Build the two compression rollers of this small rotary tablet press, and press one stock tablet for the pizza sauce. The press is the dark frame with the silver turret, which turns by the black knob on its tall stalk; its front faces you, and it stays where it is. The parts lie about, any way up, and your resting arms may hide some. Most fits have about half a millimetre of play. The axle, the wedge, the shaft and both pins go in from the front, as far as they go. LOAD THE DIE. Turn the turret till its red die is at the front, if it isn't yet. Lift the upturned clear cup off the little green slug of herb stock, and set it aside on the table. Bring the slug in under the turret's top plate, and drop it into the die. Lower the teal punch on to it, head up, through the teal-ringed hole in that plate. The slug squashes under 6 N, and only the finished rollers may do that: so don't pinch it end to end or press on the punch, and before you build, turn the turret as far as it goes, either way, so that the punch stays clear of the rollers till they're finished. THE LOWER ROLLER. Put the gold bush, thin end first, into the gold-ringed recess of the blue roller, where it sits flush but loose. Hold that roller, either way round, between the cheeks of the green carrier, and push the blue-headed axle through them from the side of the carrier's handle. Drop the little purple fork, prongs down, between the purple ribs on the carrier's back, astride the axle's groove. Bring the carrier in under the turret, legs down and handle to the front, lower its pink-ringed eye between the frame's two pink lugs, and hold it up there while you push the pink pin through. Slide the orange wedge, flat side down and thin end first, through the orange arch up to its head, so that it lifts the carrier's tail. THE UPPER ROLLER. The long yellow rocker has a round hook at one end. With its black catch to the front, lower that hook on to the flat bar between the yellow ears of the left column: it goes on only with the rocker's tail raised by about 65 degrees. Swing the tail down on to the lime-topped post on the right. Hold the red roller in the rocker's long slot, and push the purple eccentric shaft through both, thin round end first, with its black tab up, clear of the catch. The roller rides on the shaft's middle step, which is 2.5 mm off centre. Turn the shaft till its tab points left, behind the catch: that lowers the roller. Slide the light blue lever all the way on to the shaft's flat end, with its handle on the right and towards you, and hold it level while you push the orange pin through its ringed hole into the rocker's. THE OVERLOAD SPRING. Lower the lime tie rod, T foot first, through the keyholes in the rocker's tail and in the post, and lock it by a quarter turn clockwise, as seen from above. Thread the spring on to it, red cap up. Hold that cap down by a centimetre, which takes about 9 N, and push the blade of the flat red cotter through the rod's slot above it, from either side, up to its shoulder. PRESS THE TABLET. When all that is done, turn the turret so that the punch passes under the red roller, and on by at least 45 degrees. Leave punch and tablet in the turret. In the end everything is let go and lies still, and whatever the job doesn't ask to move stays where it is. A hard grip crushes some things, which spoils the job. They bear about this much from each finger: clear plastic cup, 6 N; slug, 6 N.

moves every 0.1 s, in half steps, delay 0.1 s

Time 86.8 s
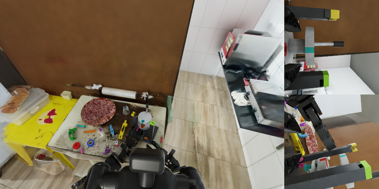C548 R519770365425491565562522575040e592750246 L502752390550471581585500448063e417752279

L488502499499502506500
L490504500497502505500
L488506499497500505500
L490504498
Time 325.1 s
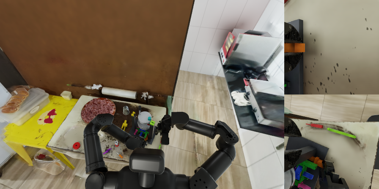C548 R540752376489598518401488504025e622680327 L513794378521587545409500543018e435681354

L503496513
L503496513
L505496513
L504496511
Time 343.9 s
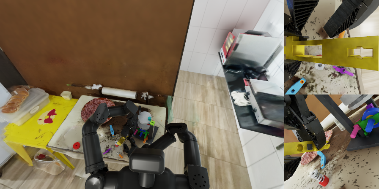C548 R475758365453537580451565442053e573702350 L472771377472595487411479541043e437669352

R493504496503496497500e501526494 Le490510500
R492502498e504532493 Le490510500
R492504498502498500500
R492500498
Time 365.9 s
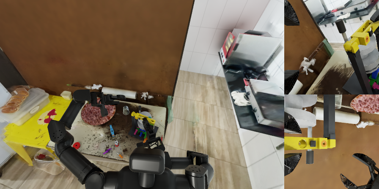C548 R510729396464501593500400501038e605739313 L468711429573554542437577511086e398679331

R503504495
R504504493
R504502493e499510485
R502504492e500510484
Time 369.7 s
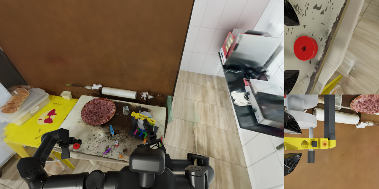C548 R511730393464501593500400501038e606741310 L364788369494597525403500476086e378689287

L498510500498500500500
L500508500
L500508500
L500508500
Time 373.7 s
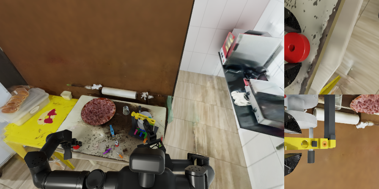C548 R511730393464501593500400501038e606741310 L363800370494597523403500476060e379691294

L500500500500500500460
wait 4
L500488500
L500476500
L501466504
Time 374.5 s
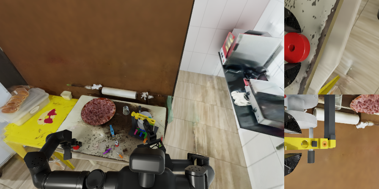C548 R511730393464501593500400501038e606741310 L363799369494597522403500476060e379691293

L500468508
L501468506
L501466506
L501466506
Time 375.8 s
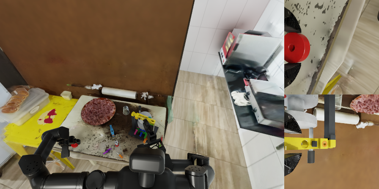C548 R511730393464501593500400501038e606741310 L363788370494597523403500476060e379689290

L505496513504502501490e500500502
L518482547514510501490e500500500
L540460593531520501490e500498500
L572430634546532498490e499498498
L608396656556544497490e499498496
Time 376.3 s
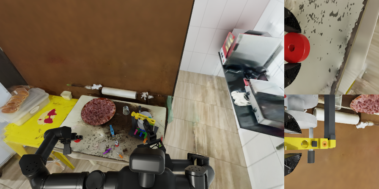C548 R511730393464501593500400501038e606741310 L369783383497593538401502487060e379689290

L646358661564554496490e499496496
L684324643570564498490e499496494
L718300606572574498490e500498492
L742288554572582500490e499498494
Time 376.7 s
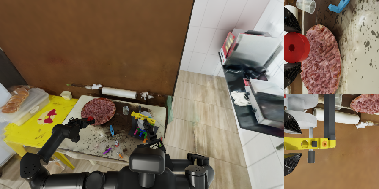C548 R511730393464501593500400501038e606741310 L401752414523566572405500530060e379688289

L749294496569584504490e500498492
L739316444562582506490e499500494
L710348409554576508490e499500494
L668386395545564510490e499500494
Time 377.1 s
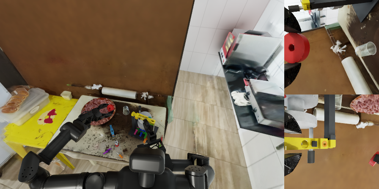C548 R511730393464501593500400501038e606741310 L450712411566532568437473573060e378688288

L618426406533548510490e499500494
L567458440521530505490e501500496
L524482477510512502490e500500498
L503498495
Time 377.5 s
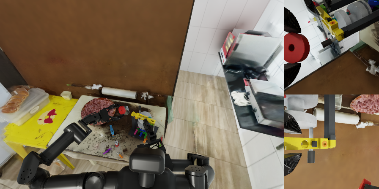C548 R511730393464501593500400501038e606741310 L471699395582524552463454581060e378688287

hold
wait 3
R481484483501488488506
R463470465501478478506
R454456459504472474500
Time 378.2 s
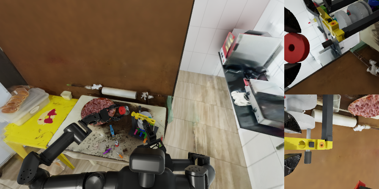C548 R508729390460504591494400502041e607738312 L471699395582524551463453581060e378688287

R454458461502472474500
R460456468502472474500
R461454473504472474500
R469450485506472475500
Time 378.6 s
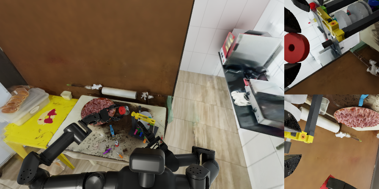C548 R499722382443514581475403499044e613728318 L471699395582524551463453581060e378688287

R471450491506472475500
R477444503506474475500
R478444505506474475500
R481442512508474475500e513432522
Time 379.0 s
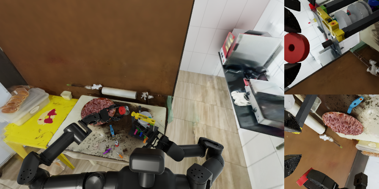C548 R492716379431526568458410492044e618714324 L471699395582524551463453581060e378688287

R484446517506474475500e505434522
R486446524505474477500
R486444525508474475500
R485446527506474475500
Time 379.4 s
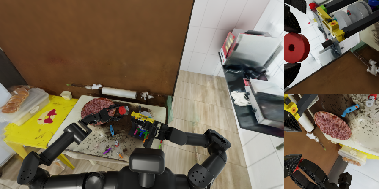C548 R489708381425539553444419481044e619700329 L471699395582524551463453581060e378688287

R484448525504474474500
R485448527505474477500
R482450527505472477500
R484452527504474474500
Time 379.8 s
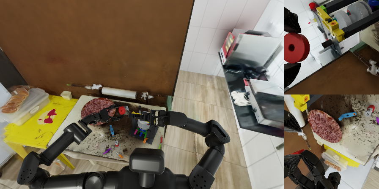C548 R485700385424553538436431467044e612687336 L471699395582524551463453581060e378688287

R484454527502474474500
R482456525502474474500
R484456527502474474500
R482456525502474474500
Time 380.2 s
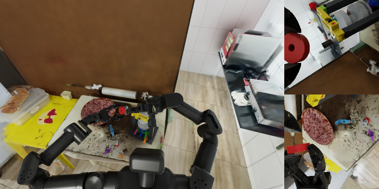C548 R482692388430567523432445453044e597673344 L471699395582524551463453581060e378688287

R482456527502476474500
R488472516503486486500
R493486511
hold
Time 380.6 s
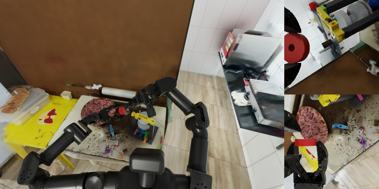C548 R480686392437576515432454443044e579661347 L471699395582524551463453581060e378688287

hold
hold
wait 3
R490512500500500498492
R481522502500502498492
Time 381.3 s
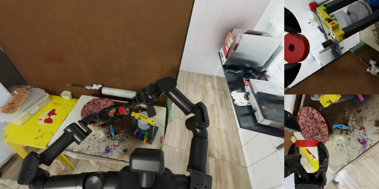C548 R480686392437576515432455442043e579661347 L471699395582524551463453581060e378688287

R482520500500500498494
R487518501
R489516504
R489516504
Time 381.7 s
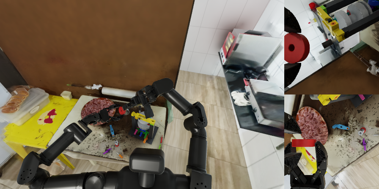C548 R477690393437576516431456442037e577663347 L471699395582524551463453581060e378688287

R491508502
R494506501
R491508502e502494499
R489512502e500494498
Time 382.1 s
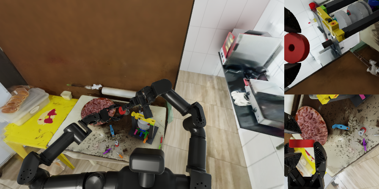C548 R475692393437576515432455442037e576664348 L471699395582524551463453581060e378688287

R495512503
R498506501500502500463
R498502501500502500463
R502502500500500500474
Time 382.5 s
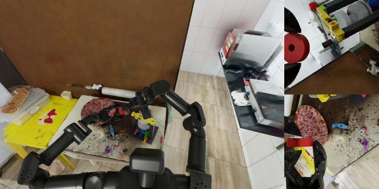C548 R474693393437576516431456442022e576663348 L471699395582524551463453580060e378688287

R500500500500500500483
R500500500500500500483
R500500500500500500483
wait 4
L500500500498500500514
L500500500498500500514
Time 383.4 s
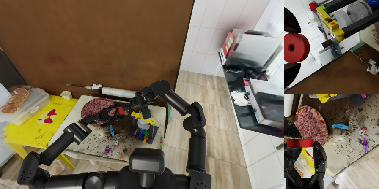C548 R474694393437576516431456443018e576663348 L471699395582524551463453581060e378688287

L500500500500500500512
L500504502500498500506
hold
hold
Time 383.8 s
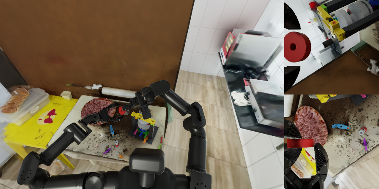C548 R474694393437576516431456443018e576663348 L471698395582523552463453580073e378688287

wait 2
L489498493
L480496487
L475490486
L485490493
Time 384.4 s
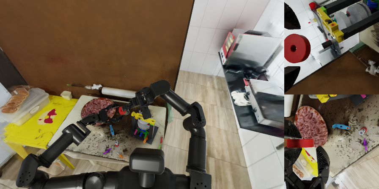C548 R474694393437576516431456443018e576663348 L469699393582524551463454581073e378689284

L483492492502500500491
L478494487500500500491
L475494486500498500493
L477494484
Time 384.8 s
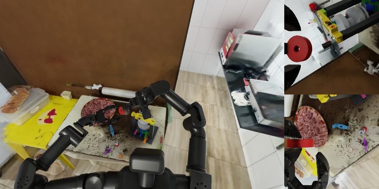C548 R474694393437576516431456443018e576663348 L465698391582525551463454581066e378690280

Re503488497 L477494484500500502500
R512506501501496496490e497484495 L485494493
R525512506502492490490 L496494499
R529514509503490488490
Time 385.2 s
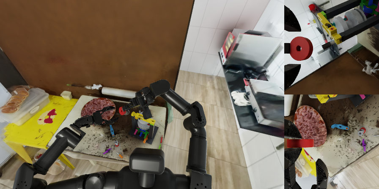C548 R475694393438577515432457441018e576661347 L462698389582526551463455581065e378691276

R525512508505490489490
R517508506504494493490 L500496502
R516508504502494492490 L500496502
R520510503502490490490
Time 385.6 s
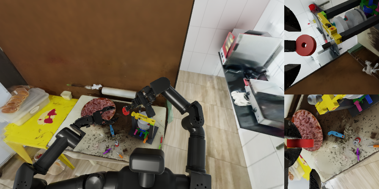C548 R480697394444581514433464435018e572660347 L462698389582526551463455581065e378691276

R524510503504490491490
R524508503504490491490e488478491
R516506502501492494490e492474490
R519508505504494491490
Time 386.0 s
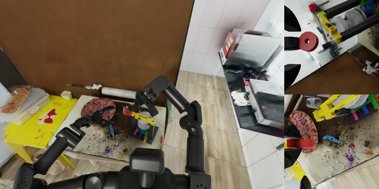C548 R485699395448584511436470430018e569658346 L462697389582525551463454581065e378691277

R525512506505492489490
R524510503502488490490
R520510501502488492490
R516506500504494493490
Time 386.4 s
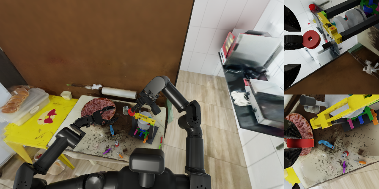C548 R490701396453588510439476425018e567655345 L462697389582525551463454581065e378691277

R520508501502494490490
R527512506503490488490e501474488
R529512507505490487490
R526512502505490489490
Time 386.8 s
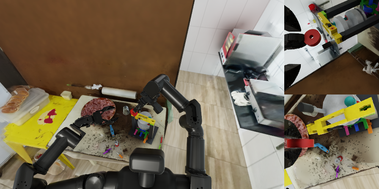C548 R494703397458590510442482421018e566651343 L462697389582525551463454581065e378691277

R518510500504492493490
R520510503504492493490
R522510503502492492490e506472485
R522510503502492490490e505466481
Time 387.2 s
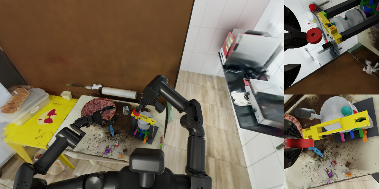C548 R497705397462592509447487416018e567650342 L462697389582525551463454581065e378691277

R533510510505496487490
R525508508504496491490
R518506504501494494490
R514506503501496496490e502476484
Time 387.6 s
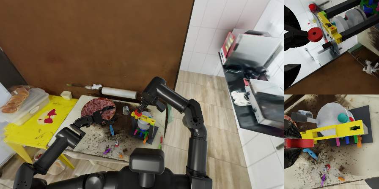C548 R501707398468594510450492414018e568645340 L462697389582525551463454581065e378691277

R514506503501496496490e502474482
R523506507504498493490
R518506504503498495490
R514504501501496496490
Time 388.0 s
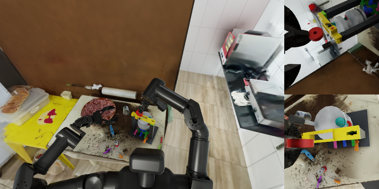C548 R504708398470595510452494412018e568642338 L462697389582525551463454581065e378691277

R514504503e496484489
R512504503501498496490e494484488
R515504506501498494490
R510504502501498496490
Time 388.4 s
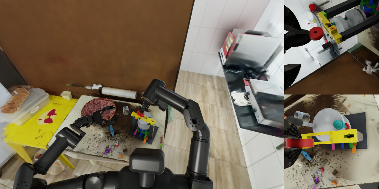C548 R505708399472595510454496411018e568640337 L462697389582525551463454581065e378691277

R508504502
R508504502501498496490
R510502502
R508504502500498498490
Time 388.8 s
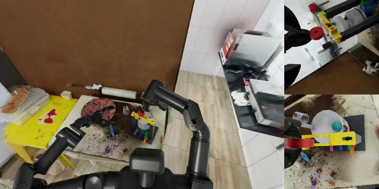C548 R507709399473596510455497411018e568640336 L462697389582525551463454581065e378691277

R508504502500498498490
R510504502501498496490e498490491
R510502502e498488491
R510502500
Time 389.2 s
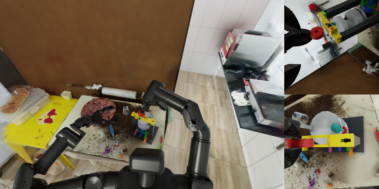C548 R507709399475596511457499410018e568639336 L462697389582525551463454581065e378691277

R510504500500498498490
R510502502
R508500502
R506500501
